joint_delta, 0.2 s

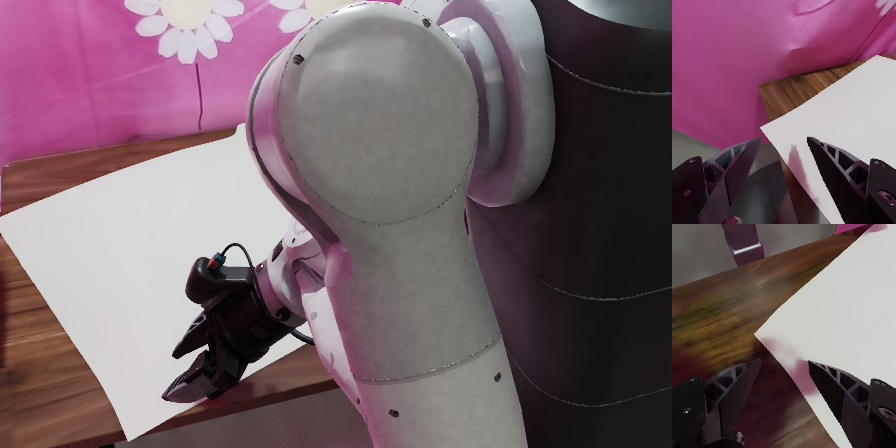R joints -15 -78 -5 -46 10 -35 83, 442 -42 56, -35 16 -92, 42 91 0, 59. L joints 122 -97 -81 -127 -32 16 81, 224 313 58, 24 68 -69, 94 -34 -1, 59. Camera -393 335 704, 76 -24 -60, -30 -95 0

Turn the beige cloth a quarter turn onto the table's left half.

R513521507480508514505520 L520480495471516527475521
